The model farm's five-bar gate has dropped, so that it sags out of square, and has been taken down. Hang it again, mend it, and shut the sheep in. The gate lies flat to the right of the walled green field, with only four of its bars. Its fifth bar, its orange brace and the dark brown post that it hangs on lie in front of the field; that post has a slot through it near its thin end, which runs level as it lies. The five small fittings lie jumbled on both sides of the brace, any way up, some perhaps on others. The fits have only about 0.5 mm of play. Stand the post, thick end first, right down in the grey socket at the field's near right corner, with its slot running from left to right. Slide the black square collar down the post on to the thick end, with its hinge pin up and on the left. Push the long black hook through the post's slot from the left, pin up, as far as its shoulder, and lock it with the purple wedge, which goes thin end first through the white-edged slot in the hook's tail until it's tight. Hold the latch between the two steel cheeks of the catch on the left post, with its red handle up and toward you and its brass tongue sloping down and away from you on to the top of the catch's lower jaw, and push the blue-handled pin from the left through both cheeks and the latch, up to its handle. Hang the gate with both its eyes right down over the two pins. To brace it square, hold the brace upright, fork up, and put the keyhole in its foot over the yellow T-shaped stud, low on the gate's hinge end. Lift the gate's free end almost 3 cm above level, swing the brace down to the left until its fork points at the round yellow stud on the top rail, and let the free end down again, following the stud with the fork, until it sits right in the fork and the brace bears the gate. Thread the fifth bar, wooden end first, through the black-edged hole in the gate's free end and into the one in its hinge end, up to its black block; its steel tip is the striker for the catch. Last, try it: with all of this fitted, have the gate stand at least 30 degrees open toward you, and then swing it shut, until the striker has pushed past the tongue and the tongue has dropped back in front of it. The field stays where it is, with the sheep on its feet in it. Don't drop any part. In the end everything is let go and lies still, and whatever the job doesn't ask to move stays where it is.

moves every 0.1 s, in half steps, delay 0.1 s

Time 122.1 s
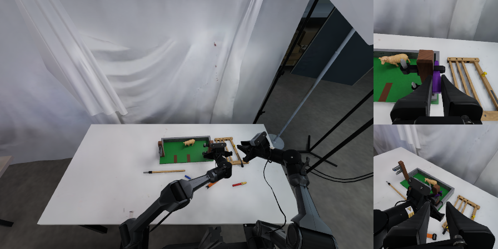C548 R560662363442550564573499568024 L537705386494551586600498508014

L493500514
L493500514
L495500512
L497500505
L500500500500500500490
hold
L498500501500500500514
L498500501500500500512
L498500501500500500509
L502500496
L504500492
L504500492
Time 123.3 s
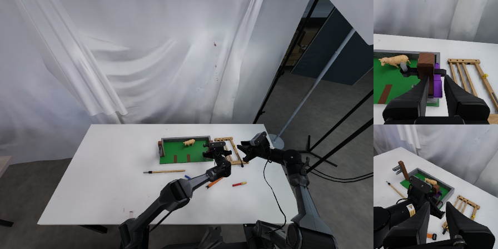C548 R560662363442550564573499568024 L536704388494551586600498509024

L504500492
L502502496
L502500496
L503500495
L502500496
L503502497
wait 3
L502486475
L503472451
L488472445495502510509
L472478451489504517509
L450498469482508528508
L438514482476512536500
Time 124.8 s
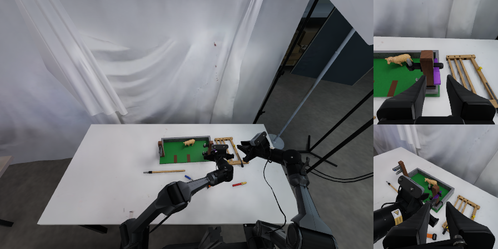C548 R560662363442550564573499568024 L535699379494553584600506503035

L437528490473514539500
L438536497471514540500
R496526498494496492500 L440542501473516539500
R490554495486492486500 L445544500471518537500
R489580491479488478500 L450542500471518534500
